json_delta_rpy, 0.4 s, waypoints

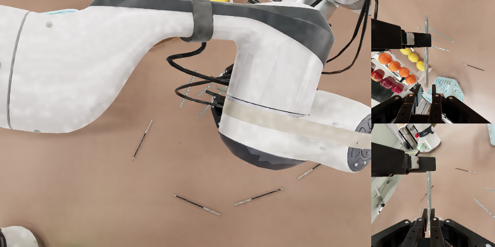R 356 -33 198, -59 49 -64, 81 38 -45, 8. L 345 40 255, 56 53 -64, -83 33 -45, 25. Camera 7 -2 851, 39 14 -91, 8 -99 -12

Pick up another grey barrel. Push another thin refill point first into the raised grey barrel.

{"right": {"position": {"x": 1.9, "y": 23.7, "z": 18.4}, "rotation": {"roll": -0.2, "pitch": -0.1, "yaw": 0.3}, "grip": 0.00}, "left": {"position": {"x": 0.0, "y": -0.2, "z": -0.3}}}
